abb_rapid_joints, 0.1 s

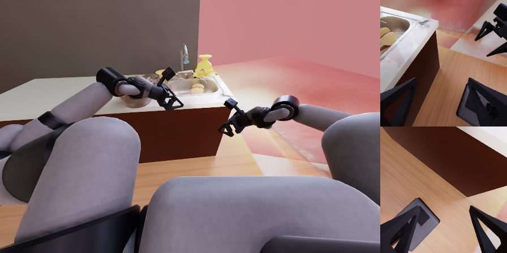R joints -20 79 -24 -148 71 48 6, 434 -117 81, 45 46 -77, 72 -70 0, 89. L joints -15 69 3 -139 58 47 -36, 501 120 184, 38 -73 -57, -88 -47 0, 89. Torso joints 628. Base. Camera 63 60 459, 69 0 -72, 0 -100 0
T_ROB_R: MoveAbsJ [-19.8,78.6,-24.2,-148.0,71.3,47.7,6.3], vmax, fine, tool0;
T_ROB_R: g_MoveTo 89.3;
T_ROB_L: MoveAbsJ [-15.3,68.7,3.1,-138.7,57.6,47.2,-36.0], vmax, fine, tool0;
T_ROB_L: g_MoveTo 89.1;
Set_torso [627.7];
Set_base [0.0,0.0,0.0];

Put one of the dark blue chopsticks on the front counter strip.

Set_base [9.6,2.1,0.1];
